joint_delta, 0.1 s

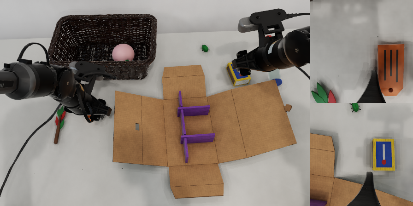R joints 15 102 -58 -4 22 6, 407 -207 111, 48 8 -87, 17 -98 0, 62. L joints -15 109 -52 1 22 4, 342 203 18, 21 -8 -97, -35 -94 0, 47. Camera 6 11 625, 50 4 -86, -1 -100 -5

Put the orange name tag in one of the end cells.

R500500500500500500501 L501528438512574479500
